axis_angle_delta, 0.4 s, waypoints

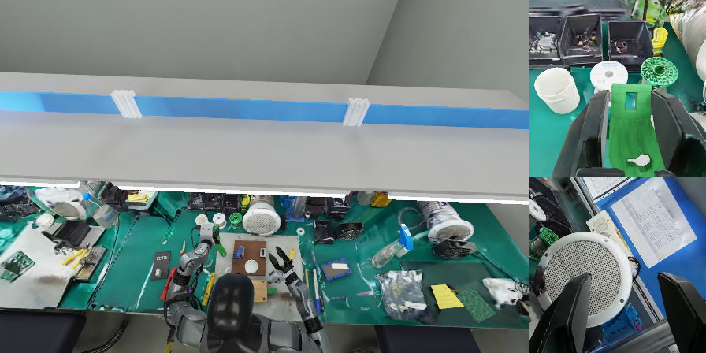R 286 -102 214, 79 61 10, 27 -49 83, 46. L 390 179 174, 90 -5 -43, -5 -100 1, 29. Camera -48 -66 1090, 64 3 -76, 7 -100 2

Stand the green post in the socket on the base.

right position: -1.8 1.9 -0.3; rotation: -0.20 -0.97 0.10 26.3; gripper: 4.5
left position: -4.7 -1.2 9.7; rotation: -0.26 -0.96 0.02 28.9; gripper: 0.0
